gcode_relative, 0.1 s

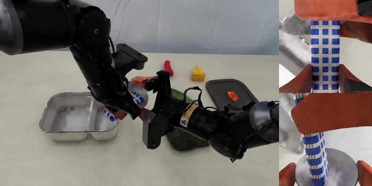R 319 -7 151, 63 75 -20, 28 2 96, 78. L 274 41 154, 14 -15 -98, -72 -70 0, 33. Camera -7 -6 485, 71 -1 -70, 1 -100 2

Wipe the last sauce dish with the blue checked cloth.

T1 G91 G1 X0.0 Y0.0 Z0.0 A0.0 B0.0 C0.0 S65.5
T2 G91 G1 X0.8 Y0.2 Z3.5 A0.0 B0.0 C0.0 S20.1
